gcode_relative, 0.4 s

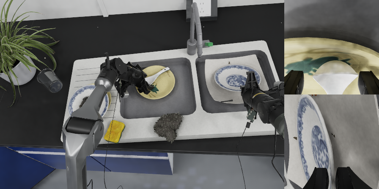R 458 -223 80, 69 10 -71, -70 -12 -70, 6. L 535 140 36, 28 -41 -87, 85 53 2, 52. Camera 19 -8 855, 48 17 -86, 7 -98 -16

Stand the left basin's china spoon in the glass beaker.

T1 G91 G1 X-12.3 Y-2.1 Z-19.2 A-1.7 B10.6 C0.1 S20.6
T2 G91 G1 X-0.2 Y0.5 Z0.9 A-0.2 B0.0 C-0.2 S19.6
